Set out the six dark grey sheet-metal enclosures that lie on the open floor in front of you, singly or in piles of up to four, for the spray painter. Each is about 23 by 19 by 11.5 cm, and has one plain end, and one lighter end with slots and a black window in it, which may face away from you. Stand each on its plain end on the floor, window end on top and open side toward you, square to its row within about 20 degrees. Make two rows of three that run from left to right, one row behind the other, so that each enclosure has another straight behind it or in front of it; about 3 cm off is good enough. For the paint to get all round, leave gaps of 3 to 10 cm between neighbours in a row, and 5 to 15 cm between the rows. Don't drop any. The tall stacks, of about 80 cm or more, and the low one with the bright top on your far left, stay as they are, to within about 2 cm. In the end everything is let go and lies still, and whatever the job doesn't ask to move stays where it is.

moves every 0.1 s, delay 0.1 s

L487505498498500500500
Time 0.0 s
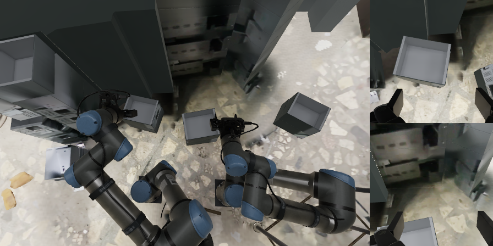C572 R539703326503555583600500497088 L418700330501587549600501497087

L474511497496499500500
L456518493494499500500
L449520491493499500500
L439524484493499500500
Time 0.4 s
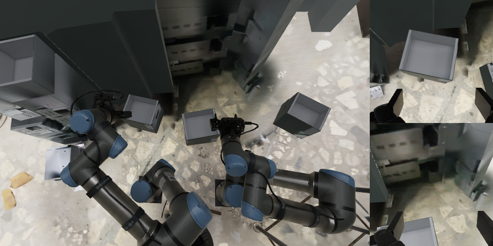C572 R539703326503555583600500497088 L408705329501590544600500498087

L435526480493499500500
L433527474494498501500
L434528472494499500500
L436528468495499500500
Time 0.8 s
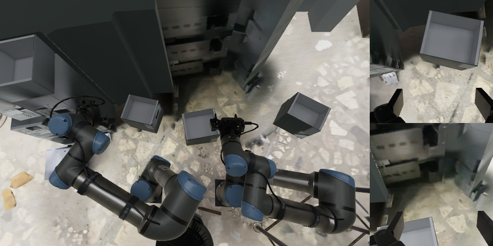C572 R539703326503555583600500497088 L385714322499593537600501499087

L436528466496499500500
L438527463497499501500
L438527462497499501500
R492508500498505501500 L439527460
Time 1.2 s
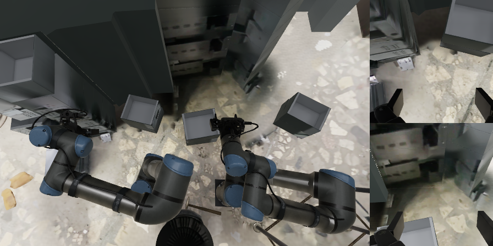C572 R539703326503555583600500497088 L362723310498595532600502500087

R484517501496510502500 L440527460498499500500
R472529500493517504494 L441526458
R467535499492520505494 L442526457499499501500
R459544496491525506491 L442526455
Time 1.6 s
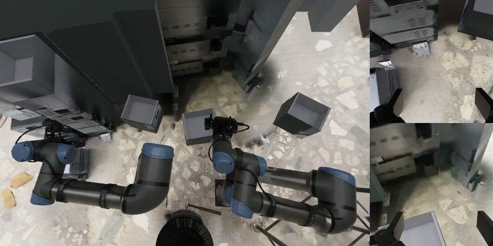C572 R533709326512560579598502483084 L341733295498595530600502501087

R456548493491528506500 L443526455500499501500
R453552490492531506493 L444526453501499501500
R453551488493531505500 L445526453501498502500
R453552485494532504494 L447526453501499503500
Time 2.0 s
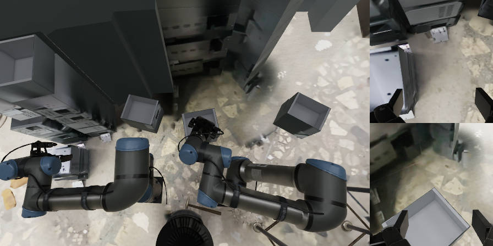C572 R517727324533570564586506450076 L320743279496595530600503503087

R453552484494532504500 L448526453501499502500
R454553482495532503494 L454523457502500502500
R455554483495532503500 L459521461502499502500
R461554484496531502493 L469516471
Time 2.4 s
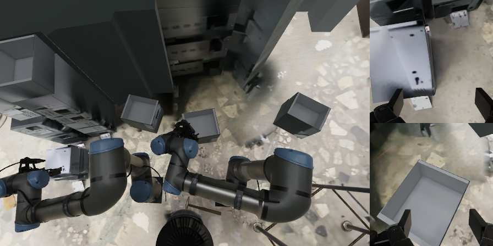C572 R500746318551575542559505420070 L302752263493595532600506504087

R468555486497530502500 L475513476501499502500
R482551490498525500494 L487507487
R493548493498521499500 L494503494
R508541498498514498494
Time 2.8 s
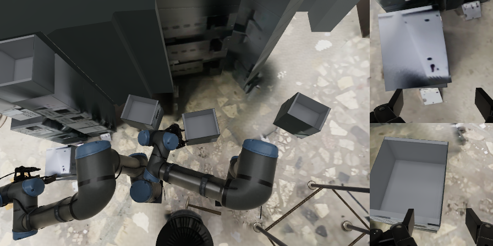C572 R490765313560577519528502404063 L295756255491594533600508505087

R515536501498510498500
R513521502499505499500
R506509501
hold
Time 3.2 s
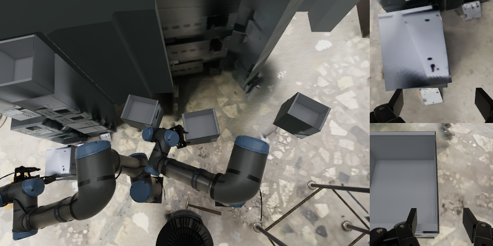C572 R494775313563577511517500401058 L295756255491594533600508505087

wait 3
R507509502
R515518503
R524529505
R527533505
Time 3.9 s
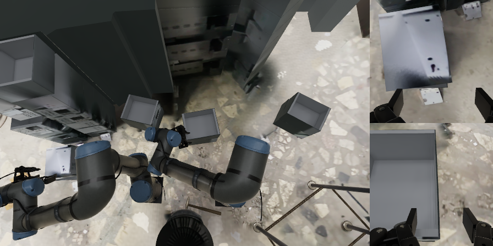C572 R497780314563577511516500401058 L295756255491594533600508505087

R527534505500500500493
R525531505500500499493
R520524504500500499476
R516520503500500499482
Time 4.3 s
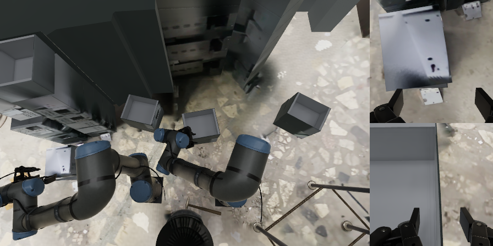C572 R506791315563577511516501401051 L295756255491594533600508505087

R511513502500499500475
R508510501500499500491
R505505501500500500467
R502503501500500500475
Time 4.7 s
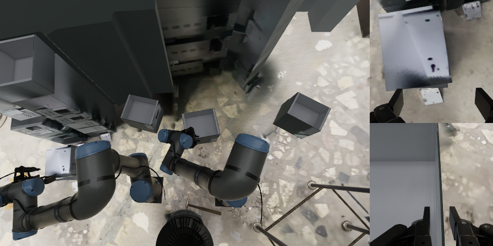C572 R510795316563577511517501401025 L295756255491594533600508505087

R501501501500500500476
R500501500500500500492
hold
hold
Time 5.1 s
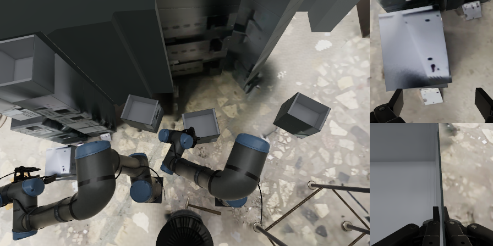C572 R511796316563577511516501401004 L295756255491594533600508505087

R500491500
R500481500
R500465503502502502496
R499457505505505506496
R496458515510509510496
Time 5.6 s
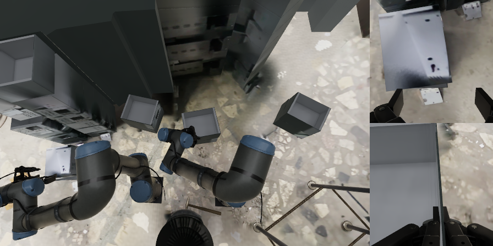C572 R511788316562577511515502401004 L295756255491594533600508505087

R494465523512511513496
R491474535516514515496
R490477541517516517496
R488482548519518518496
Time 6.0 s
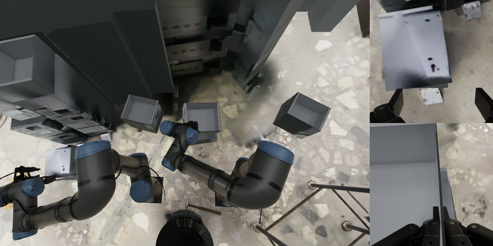C572 R509776325551585516499519402004 L295756255491594533600508505087

R488485550519518518496
R488488552519519518496
R488490552518519518496
R489493554518519518496
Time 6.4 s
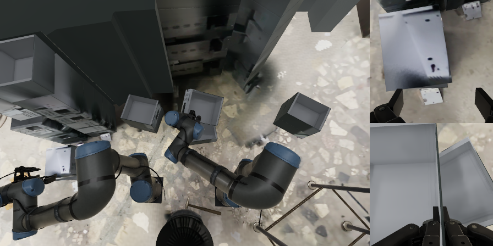C572 R504771342536590526470538412004 L295756255491594533600508505087

R489495553518519518496
R490498554518519518496
R489500553517519518496
R490504553516519519496
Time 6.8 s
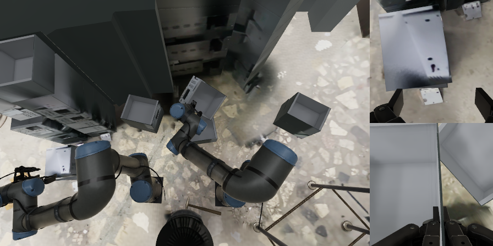C572 R500770361523589539442545432004 L295756255491594533600508505087

R490507552516519519496
R492510551516519520496
R492512550516519520496
R493514549516519520496
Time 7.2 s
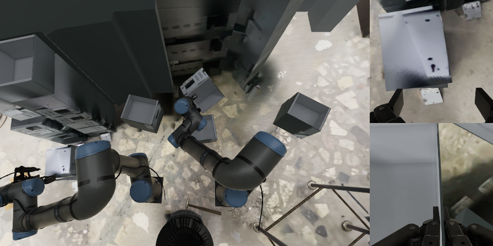C572 R497772380513584553418539458004 L295756255491594533600508505087

R494516548515519520496
R495520545515518520496
R496523543515518521496
R496531535514516519496
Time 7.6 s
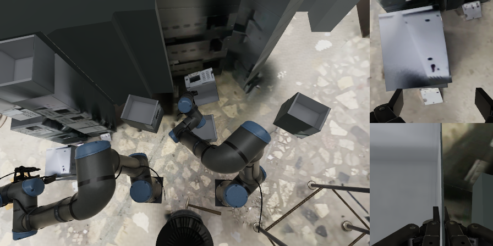C572 R495779396506575566403521485004 L295756255491594533600508505087

R497535529513514517496
R499538517509509512496
R500535510506507509496
R501522503503503504496
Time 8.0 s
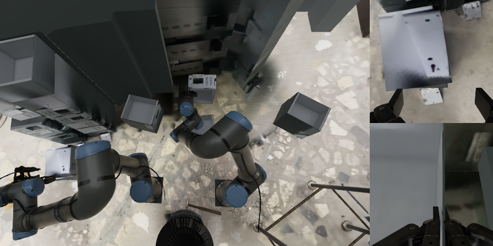C572 R494791406503566575400503502004 L295756255491594533600508505087

R501510502
hold
hold
hold
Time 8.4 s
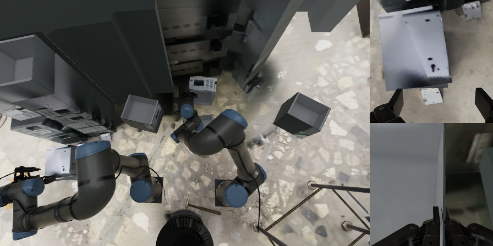C572 R494795406503564577400500504004 L295756255491594533600508505087

hold
R500510502
R500520503
R500525503
R500521502
R500514501
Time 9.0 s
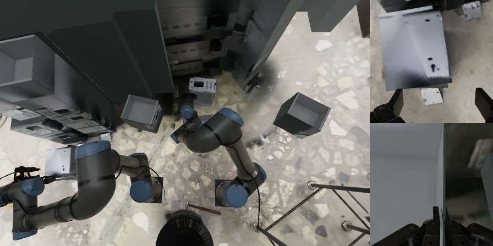C572 R494801407503564577400500504004 L295756255491594533600508505087

R500511500
R500508500
R500508500
R500506500499500500534
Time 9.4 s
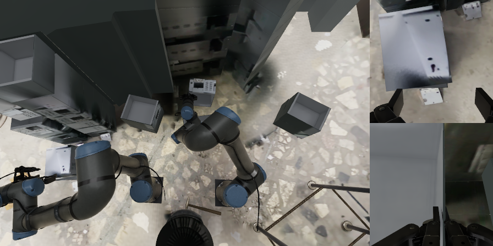C572 R494805407503564577400500504004 L295756255491594533600508505087

R500505500499500500534
R500503500499500500534
R501501500500500500521
R501501499500500500508
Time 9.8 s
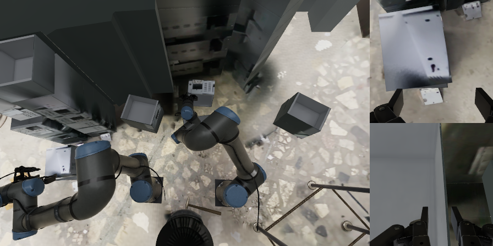C572 R494806407503564576400500504035 L295756255491594533600508505087

hold
R501502499
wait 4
R500492490
R499483479
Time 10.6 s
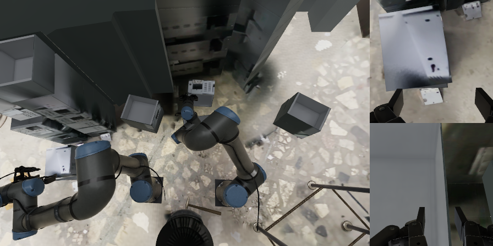C572 R494806407503564576400500504039 L295756255491594533600508505087

R498469466
R497463460
R495458456500497500505
R493457455499493500505
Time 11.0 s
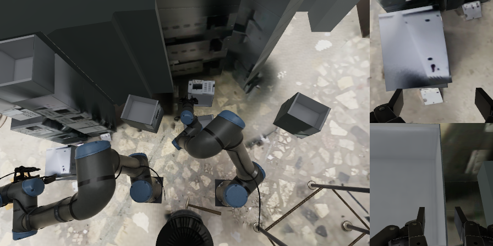C572 R494797395503565576400501504039 L295756255491594533600508505087

R485459465497486499510
R478463475496481499506
R468467488495475498511
R464469493495472497506
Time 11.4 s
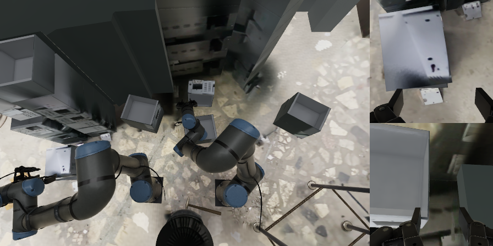C572 R488783383491568573401502486049 L295756255491594533600508505087

R460471499496469497509
R459472500496469497500
R459474502497469498500
R459474502497469498500
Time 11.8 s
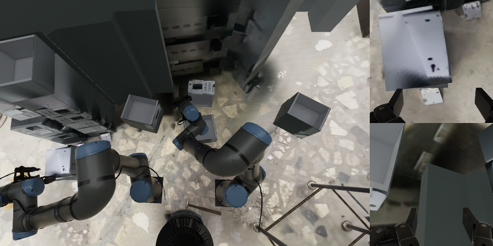C572 R474774382468573560413503450058 L295756255491594533600508505087

R460477502498468498500
R460480501498468498500
R459486501499468499500
R459489501499469500500
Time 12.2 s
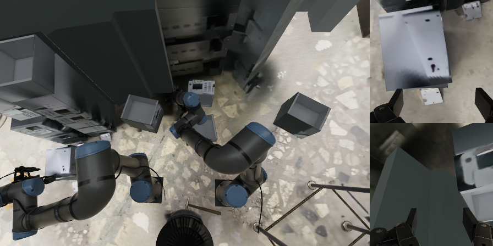C572 R460766383449576541440503420058 L295756255491594533600508505087

R459501503498473500500
R459510504498476500500
R464521505498483500500
R470524505499488500500
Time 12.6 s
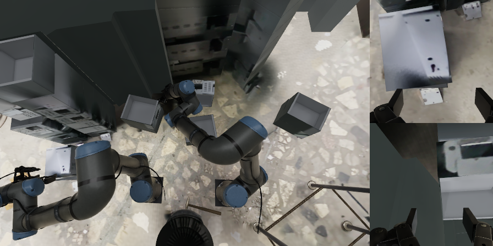C572 R445767384439576520469501405058 L295756255491594533600508505087

R484517503499495500500
R492507501
hold
hold
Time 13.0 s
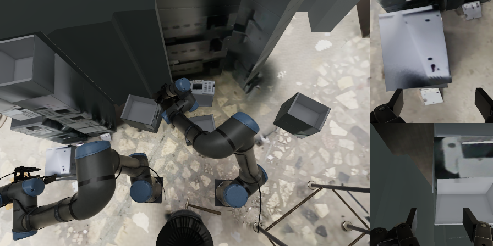C572 R439773385438577515476500403058 L295756255491594533600508505087

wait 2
R491509502
R483519505
R471533508
R467538509500499500500
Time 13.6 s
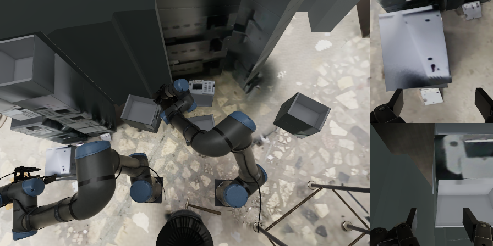C572 R436777386437576515476500403058 L295756255491594533600508505087

R466540508
R470537506
R476530504500500500476
R480525504500500500476
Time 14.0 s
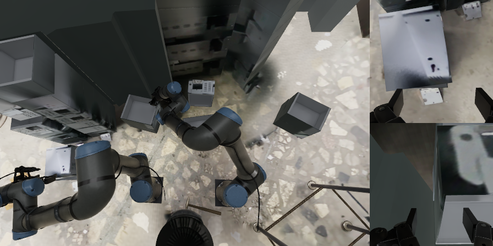C572 R425790389437576515477500403058 L295756255491594533600508505087

R486516503500500500469
R490512502500500500485
R495506500500500500466
R497504500500500500475
